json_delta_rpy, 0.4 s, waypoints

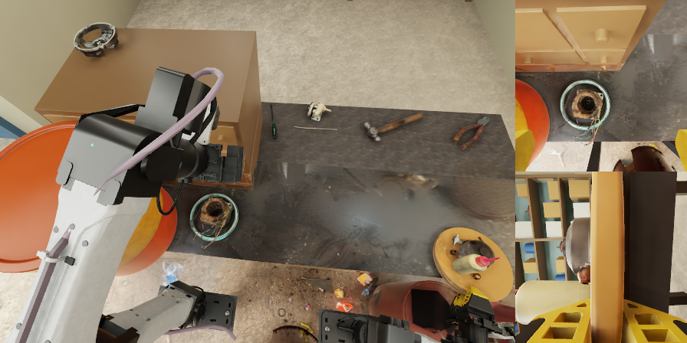R 130 -514 21, 97 -24 -7, -6 3 -100, 13. L 271 161 384, 47 2 -88, 1 -100 -2, 94. Camera 56 9 795, 44 11 -89, 13 -99 -6

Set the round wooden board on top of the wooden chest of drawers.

{"right": {"position": {"x": 1.5, "y": 3.1, "z": 19.7}, "rotation": {"roll": -2.5, "pitch": -1.2, "yaw": 2.7}, "grip": 0.00}, "left": {"position": {"x": 0.1, "y": 0.0, "z": 0.2}, "rotation": {"roll": 0.0, "pitch": -0.1, "yaw": 0.0}}}
